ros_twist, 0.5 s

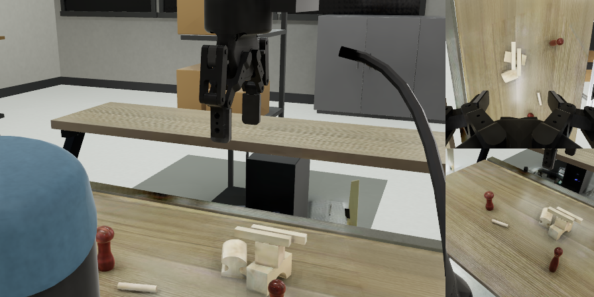R 330 -27 198, 0 0 -100, -100 1 0, 85. Camera -213 -244 343, 88 38 -28, 40 -92 0

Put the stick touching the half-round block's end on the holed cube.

twist: {linear: {x: 0.001, y: 0.001, z: -0.001}, angular: {x: 0.00, y: 0.00, z: 0.00}}
gripper: {position: 0.085}
